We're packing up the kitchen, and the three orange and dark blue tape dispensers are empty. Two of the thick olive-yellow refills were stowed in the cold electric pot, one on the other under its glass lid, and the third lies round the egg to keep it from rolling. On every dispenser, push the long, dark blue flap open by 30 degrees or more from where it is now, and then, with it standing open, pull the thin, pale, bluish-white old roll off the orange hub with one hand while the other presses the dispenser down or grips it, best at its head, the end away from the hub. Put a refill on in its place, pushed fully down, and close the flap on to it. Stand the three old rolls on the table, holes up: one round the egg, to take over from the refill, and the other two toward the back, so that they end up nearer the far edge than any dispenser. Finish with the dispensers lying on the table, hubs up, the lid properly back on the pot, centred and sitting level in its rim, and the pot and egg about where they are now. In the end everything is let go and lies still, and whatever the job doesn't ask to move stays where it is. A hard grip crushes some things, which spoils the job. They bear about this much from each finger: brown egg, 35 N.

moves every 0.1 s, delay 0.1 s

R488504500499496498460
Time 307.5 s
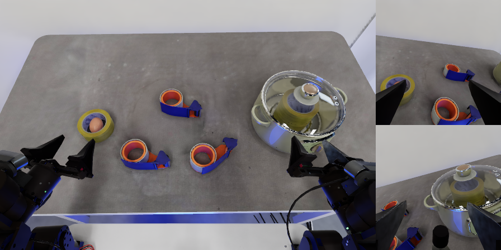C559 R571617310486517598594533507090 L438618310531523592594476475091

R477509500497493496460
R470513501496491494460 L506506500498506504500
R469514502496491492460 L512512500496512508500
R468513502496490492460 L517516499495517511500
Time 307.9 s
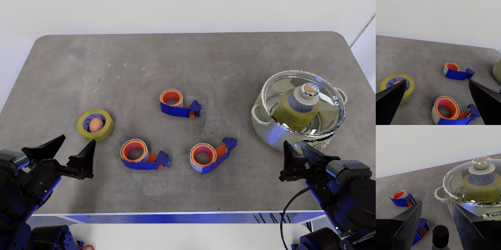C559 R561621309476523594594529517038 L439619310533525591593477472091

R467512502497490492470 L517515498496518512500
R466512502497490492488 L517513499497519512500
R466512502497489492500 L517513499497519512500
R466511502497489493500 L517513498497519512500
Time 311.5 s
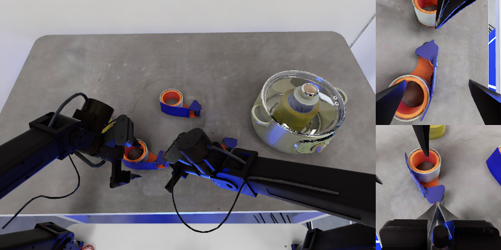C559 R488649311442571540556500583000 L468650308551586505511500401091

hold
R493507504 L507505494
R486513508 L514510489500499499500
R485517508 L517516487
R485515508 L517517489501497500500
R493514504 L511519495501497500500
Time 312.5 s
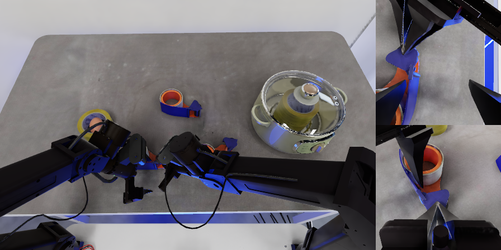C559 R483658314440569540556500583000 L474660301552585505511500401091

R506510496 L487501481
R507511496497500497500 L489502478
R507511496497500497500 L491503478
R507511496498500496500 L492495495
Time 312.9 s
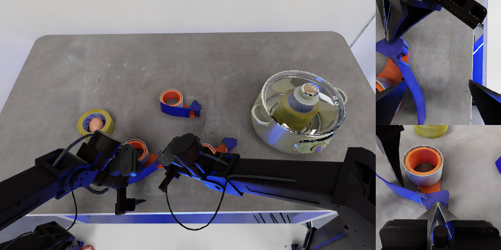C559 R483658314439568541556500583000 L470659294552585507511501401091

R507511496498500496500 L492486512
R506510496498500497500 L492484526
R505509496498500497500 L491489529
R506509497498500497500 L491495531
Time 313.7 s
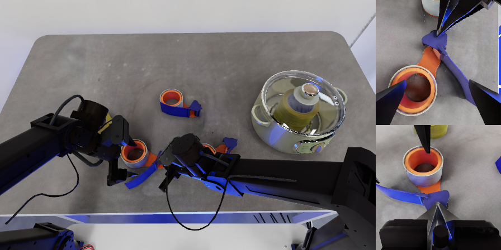C559 R483658314439567541556500583000 L463654313551586507513500401091

R505508497498500497500 L493500526
R505508497498500497500 L496500514
R505508497498500497500 L499509504
R505508497498500497500 L501515499
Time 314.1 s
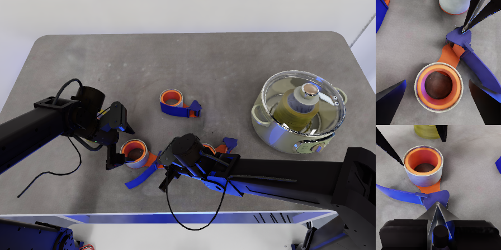C559 R483658314439567541556500583000 L461655322551586507512501401091

R505508497498500497500 L501517499
R505508497498500497500 L501512500
R505508497498500497500 L501509500
R505508497498500497500 L501509500
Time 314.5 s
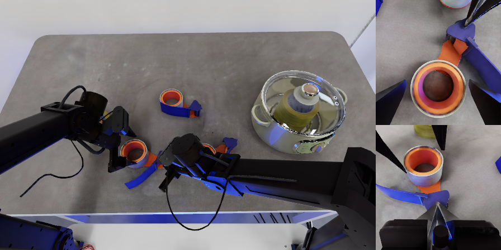C559 R483658314439567541556500583000 L461660322551586506512500401091

R505508497498500497500 L501509499
R505508497498500497500 L501509499
R505508497498500497500 L500509499
R505508497498500497500 L500509499
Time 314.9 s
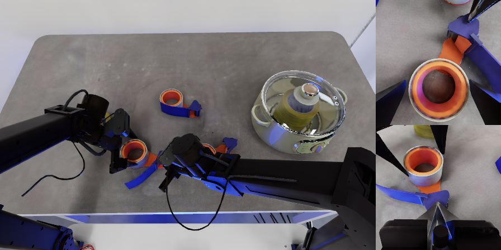C559 R483658314439567541556500583000 L461663322551586507512500401091

R505508497498500497500 L501506498
R505508497498500497500 L501503499500500500460
R505508497498500497500 L500502499500500500460
R505508497498500497500 L500502499500499500460
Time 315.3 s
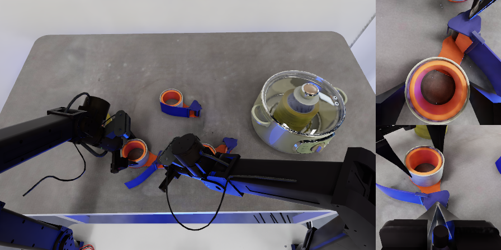C559 R483658314439567541556500583000 L461664322551585507512501401079

R505508497498500497500 L499502499499499500460
R505508497498500497500 L499502499499499500460
R505508497498500497500 L500502499
R505508497498500497500 L499501499
R505508497498500497500
R505508497498500497500
R505508497498500497500
R505508497498500497500
R505508497498500497500
R505508497498500497500
R505508497498500497500
R505508497498500497500
R505508497498500497500
R505508497498500497500
R505508497498500497500 L500491499
R505508497498500497500 L500482499
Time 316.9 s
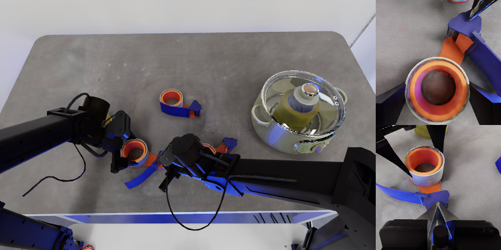C559 R483658314439567541556500583000 L461664322552585507512500401079

R505508497498500497500 L500473500
R505508497498500497500 L502468502
R505508497498500497500 L502465501
R505508497498500497500 L501462501
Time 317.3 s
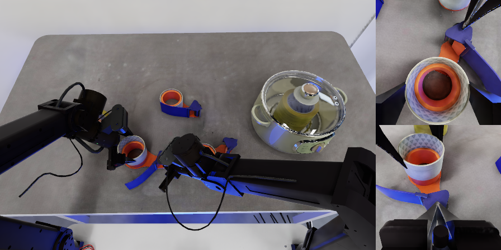C559 R483658314439567541556500583000 L461656321551586506513499401079

R505508497498500497500 L501474500
R505508497498500497500 L501488500
R505508497498500497500 L502495501
R505508497498500497500 L502495503
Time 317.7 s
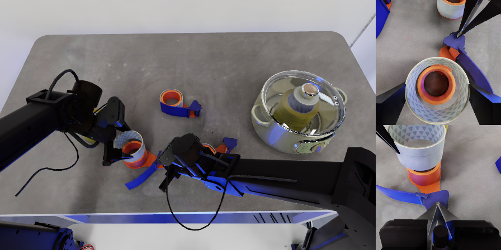C559 R483658314439567541556500583000 L460649321551586505513498401079

R505508497498500497500 L502495503
R505508497498500497500 L502495503
R505508497498500497500 L502495502
R505508497498500497500 L502496502
R505508497498500497500 L501498501
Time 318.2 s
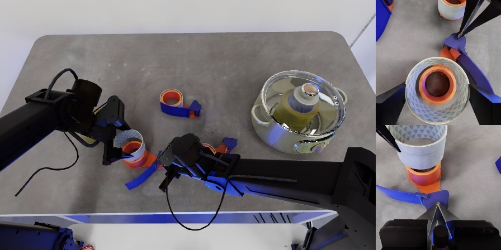C559 R483658314439567541556500583000 L461648321551586506513499401079

R505508497498500497500
R505508497498500497500
R505508497498500497500 L500499512500495499490
R505508497498500497500 L500500525500490499490
R505508497498500497500 L498501536500485500490
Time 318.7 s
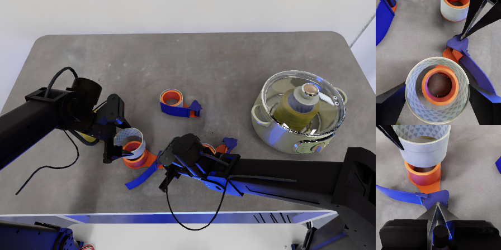C559 R483658314439567541556500583000 L461648324551585508516500401079

R505508497498500497500 L497502539500482500490
R505508497498500497500 L495504541500481501490
R505508497498500497500 L495505541500480501490
R505508497498500497500 L494506541500480501490
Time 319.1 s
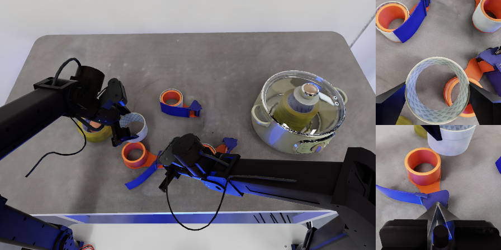C559 R483658314439567541556500583000 L461649338549585518535500406079

R505508497498500497500 L494506541500480501490
R505508497498500497500 L494507541500480501490
R505508497498500497500 L494508541500480501490
R505508497498500497500 L494508541500480501490
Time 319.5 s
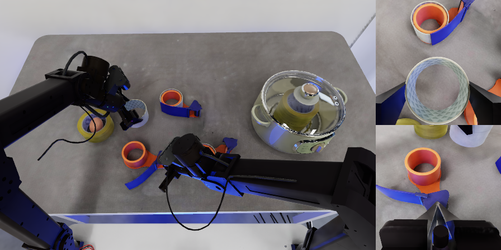C559 R483658314439567541556500583000 L460651352544585528556499417079

R505508497498500497500 L494508541500480501490
R505508497498500497500 L495508541500480501490
R505508497498500497500 L495509541500480501490
R505508497498500497500 L495509541500480500490
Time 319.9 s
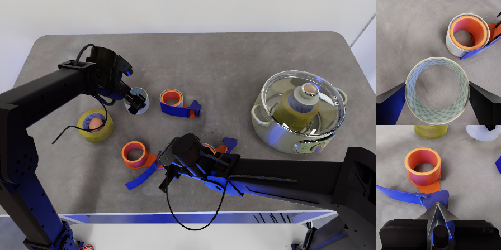C559 R483658314439567541556500583000 L459654367536586537573499432079

R505508497498500497500 L494509540500480501490
R505508497498500497500 L493509540501480501490
R505508497498500497500 L494510540500480501490
R505508497498500497500 L493510540500480501490
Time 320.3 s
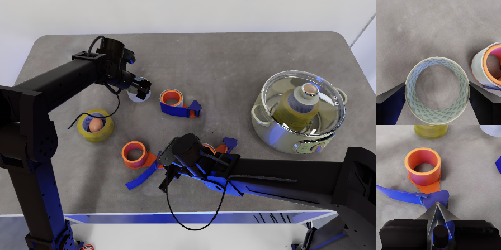C559 R483658314439567541556500583000 L458656382526586545587499450079

R505508497498500497500 L493510535500482501490
R505508497498500497500 L494509523499487501490
R505508497498500497500 L495510518499489501490
R505508497498500497500 L495511517499490502490
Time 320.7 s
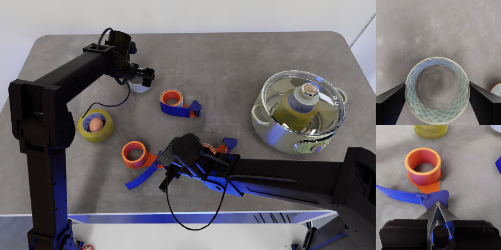C559 R483658314439567541556500583000 L458659394519585548594498467079

R505508497498500497500 L495512516500490502490
R505508497498500497500 L495511513500492502490
R505508497498500497500 L495511509500494502490
R505508497498500497500 L495511506500496502490
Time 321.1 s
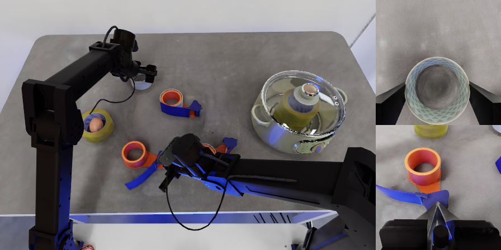C559 R483658314439567541556500583000 L457661399514586549597498475079

R505508497498500497500 L496512504500497502490
R505508497498500497500 L497511505500497501490
R505508497498500497500 L497511505501497501490
R505508497498500497500 L496511504501497502490
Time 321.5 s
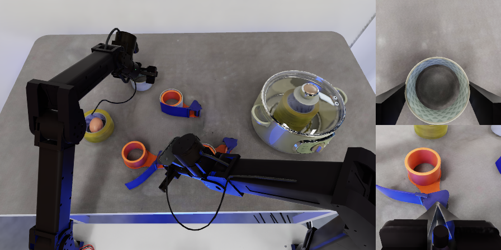C559 R483658314439567541556500583000 L457664399514586549597498477079

R505508497498500497500 L496509504
R505508497498500497500 L496508503
R505508497498500497500 L496507502
R505508497498500497500 L496506502
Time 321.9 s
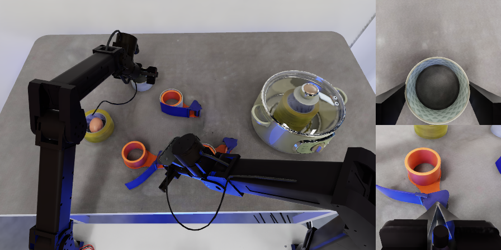C559 R483658314439567541556500583000 L457665400513586550597499477079

R505508497498500497500 L496506502
R505508497498500497500 L497506500
R505508497498500497500 L498505499
R505508497498500497500 L498505498
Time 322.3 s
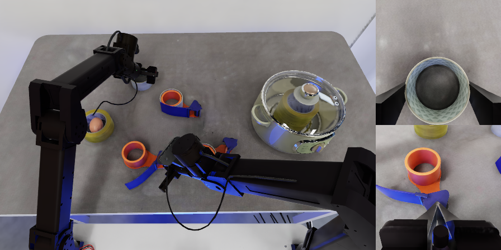C559 R483658314439567541556500583000 L457665401511585551598500478079

R505508497498500497500 L498504498
R505508497498500497500 L498504499
R505508497498500497500 L498504498499500500514
R505508497498500497500 L499503498499500500512
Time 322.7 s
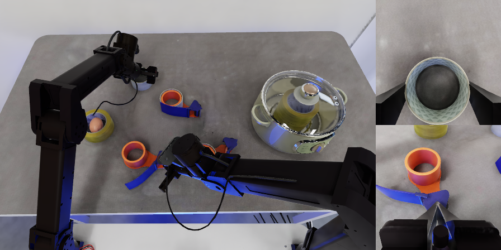C559 R483658314439567541556500583000 L457665401511585551598500478079

R505508497498500497500 L499503498498500500510
R505508497498500497500 L500494502
R505508497498500497500 L501479501503501499500
R505508497498500497500 L500472494
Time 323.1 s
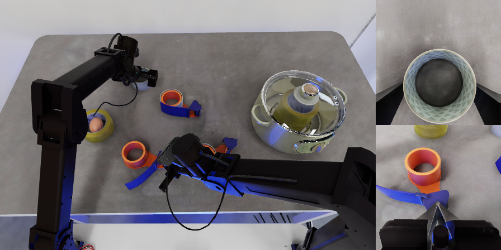C559 R483658314439567541556500583000 L456668399510587548598500479089

R505497497498500497500 L500466489
R504485497498500497500 L501466486501503500500
R504477501 L509475481500509500500
R500468506 L518482477500516500500
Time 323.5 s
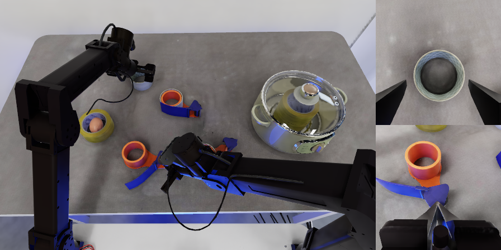C559 R486657312443573538555500583000 L455657395511586550597501477089

R502470519503499504500 L526489477500521499500
R506477527503498504500 L528492478501522499500
R511485532503498504500 L527493479501522499500
R510485533503498504500 L527492480501523500500
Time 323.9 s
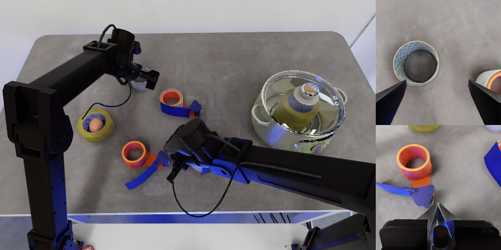C559 R490653318444574537556500583000 L463654387522587545590500456089

R510486534503497504500 L527491480502523499500
R511485534504497504500 L527492478501523499500
R511486534504497504500 L527492478501523499500
R511486534504496504500 L527493478501523499500
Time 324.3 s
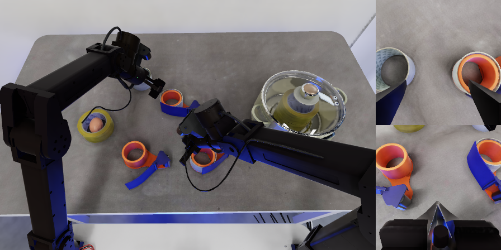C559 R498652331444575535554501584000 L472653379534586537573500431089

R511486534504496504500 L526493477501523499500
R512486534504497504500 L526493477500523499500
R512486535505497504500 L526492476500523499500
R512487535505497504500 L527491476500524499500
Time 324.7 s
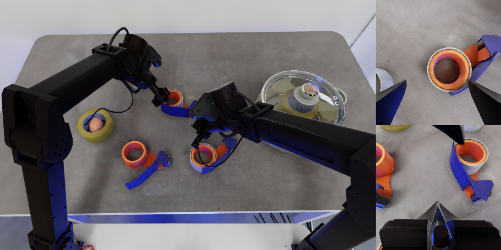C559 R505652340442574534552502585000 L480652372542587528555500416089

R511487533505496503500 L525492478500522498500
R509487528504497503500 L522493481500519498500
R506487524504497503500 L517496483500515499500
R501487516504498503500 L512497489500510499500
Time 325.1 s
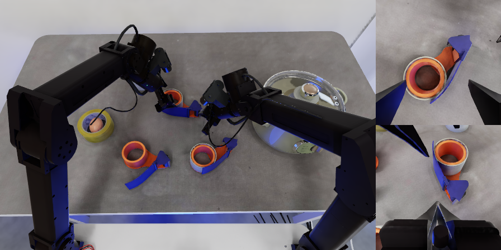C559 R511652350441574532551502586000 L487650365547586517533500406089

R500487515505498503500 L511496490500509498500
R500487515505498503500 L511495491500508498500
R501488516505499503500 L511496490499508498500
R501488515504499503500 L511496491499508498500
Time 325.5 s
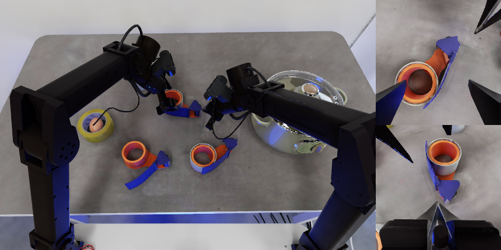C559 R513652354441574532549502587000 L490650362548587513525501403089

R500487514504498503500 L509496492499507498500
R500487514504499503500 L509496492499506498500
R499488514505499503500 L510496492499506498500
R499488513505499503500 L509496492499506498500
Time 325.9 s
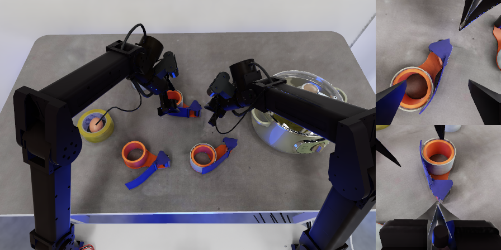C559 R515652356441574531549503587000 L492650360549587510518501402089

R498488511505499503500 L507496494500505498500
R496487509505499503500 L505496496500503498500
R495488508504499503500 L504497497499502498500
R496488508504499503500 L504497497499502498500
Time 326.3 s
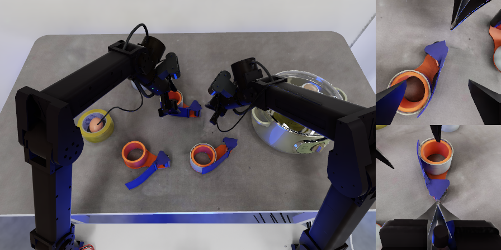C559 R515652357440574531549502587000 L493650359549587508515501401089

R496488507504499503500 L504496497499502498500
R496487507505499503500 L504496497499502497500
R496490506504500503500 L503497498
R498493504503500502500 L502499498
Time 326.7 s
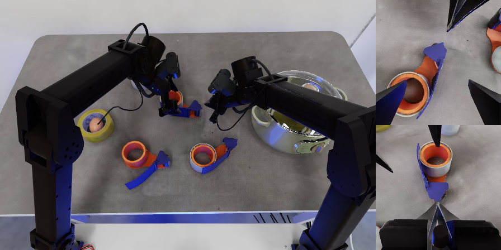C559 R515650358439573532548502588000 L494649359551586507514500401089

R499495503
R500497501
hold
hold
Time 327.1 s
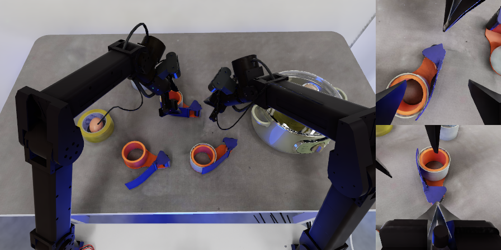C559 R514649359438571533548500588000 L494649359551586506514499401089

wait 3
R493508503 L507505494
R486515506 L513511488
R483520507 L518515484
R485519508 L517516486
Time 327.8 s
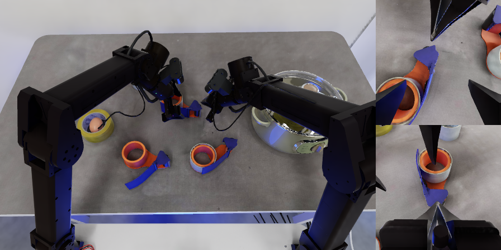C559 R511652360437571533547500588000 L497652355552585505512498401089

R493517505 L509519494502498501500
R499515501 L503521501502497501500
R504516498 L493513498502497501500
R506518496 L486506493
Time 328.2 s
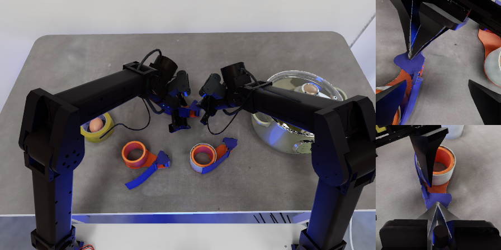C559 R508657361437570533547500588000 L501659350552585505513499401089

R505513498 L483500488
R505512497498502497500 L483499487
R505512497497502497500 L487500484
R505512497497502497500 L489500482
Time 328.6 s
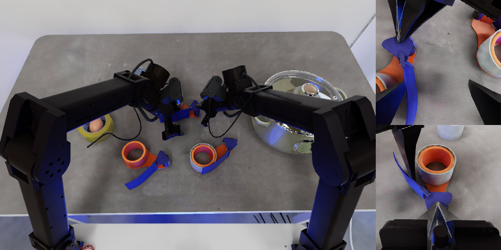C559 R508658361435568534546499589000 L495660345552585507514499401089

R505512497497502497500 L492491499
R505512497497502497500 L494483515
R505511497497502496500 L494484529
R505511497497502496500 L492491532
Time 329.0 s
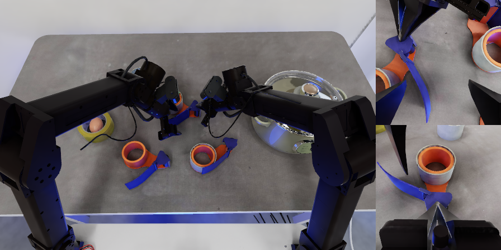C559 R508658361435568535546499589000 L493655346552585508514501401089

R505511497497502497500 L491499533
R505510498497502497500 L491501534
R505510498497502497500 L492502534
R505510498497502497500 L491503534
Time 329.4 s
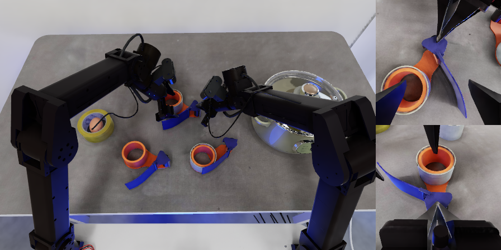C559 R508658361435568535546499589000 L491653360552585509515501401089

R504510497497502497500 L492503530
R504510498497502497500 L493503525
R504510498498501497500 L496503513
R505509498498501497500 L497512504
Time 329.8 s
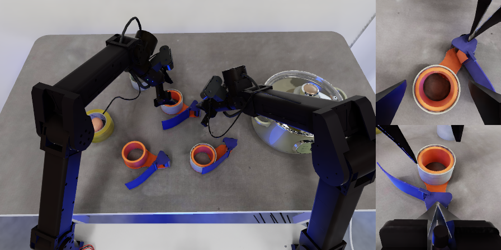C559 R508658361435568535547499588000 L489654372552585509515501401089

R505509498498501497500 L499518499
R504509498498501497500 L500520500
R505509498498501497500 L500515501
R505510498498501497500 L500512502
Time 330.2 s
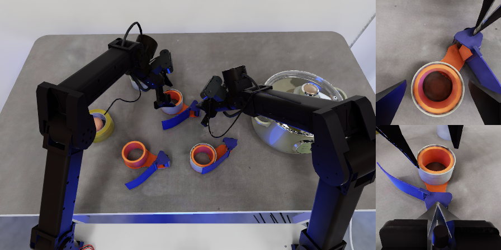C559 R508658361435568535547499588000 L488658372551585507514500401089

R504510498498501497500 L500511501
R504509498498501497500 L499512500
R505509498498501497500 L499512500
R505510498498501497500 L499512500
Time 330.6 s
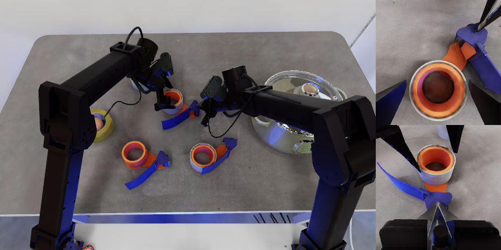C559 R508658361435568535547499588000 L488661372552585508514500401089

R504510498498501497500 L499512500
R504509498498501497500 L499509501
R505509498498501497500 L500506501499500501460
R505510498498501497500 L499504500499500501460
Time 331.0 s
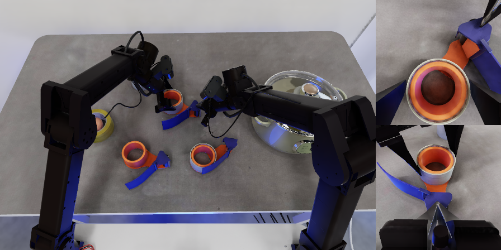C559 R508658361435568535547499588000 L488664372552585508514500401084

R504510498498501497500 L499503500500500501460
R504509498498501497500 L499503500500500501460
R504509498498501497500 L499503500499500501460
R505510498498501497500 L499503500
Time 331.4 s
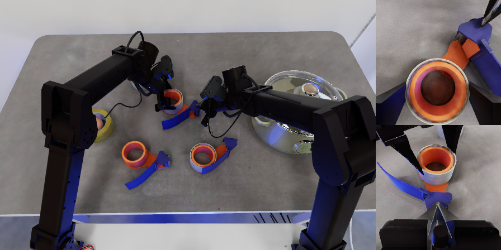C559 R508658361435568535547499588000 L488664372552585507514500401079

R504510498498501497500 L499502500
R504509498498501497500 L499502500
R505509498498501497500 L499502500
R505510498498501497500 L499502500
R504510498498501497500 L499502500
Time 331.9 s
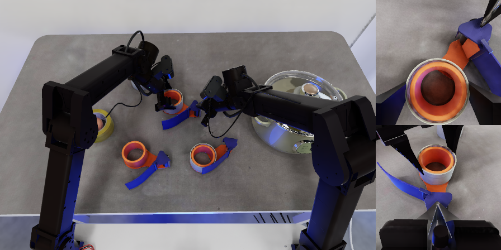C559 R508658361435568535547499588000 L488664372551585507514500401079

R504509498498501497500 L499502500
R504509498498501497500 L499502500
R505510498498501497500 L499502500
R505509498498501497500
R504509498498501497500
R504510498498501497500
R504510498498501497500
R505509498498501497500 L499491500
R505509498498501497500 L499482500
R504510498498501497500 L499473499
R504510497497501497500 L500466500
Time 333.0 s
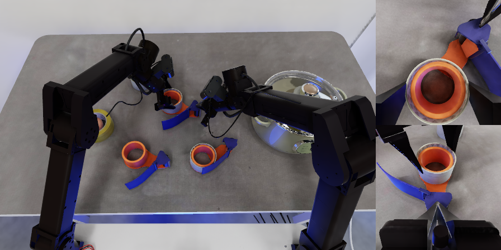C559 R508658361435568535547499588000 L488662372550586506514499401079

R505510497497501497500 L501460500
R505510497497501497500 L501456500
R505510497497501497500 L501469499
R505510497497501497500 L501485498
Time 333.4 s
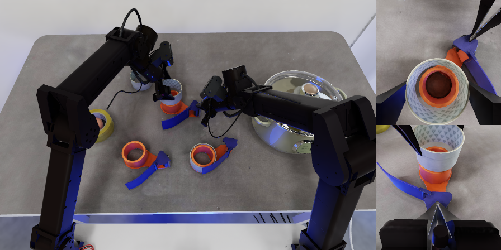C559 R508658362435568535547499588000 L488650373550587507514500401079

R505510497497501497500 L501493498
R505509497497501497500 L502492500
R505509497497501497500 L502491500502500497490
R505510497497501497500 L502491500502500497490
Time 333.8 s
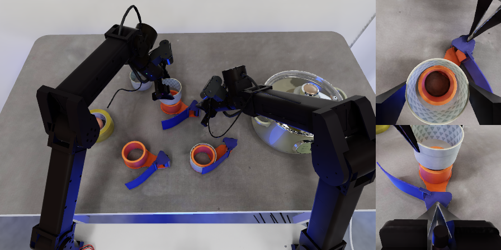C559 R508658362435568535547499589000 L488650372549587506514499401079

R505510497498501497500 L502490501501500497490
R505510497497501497500 L503492500
R505509497497501497500 L502497498
R505509497497501497500
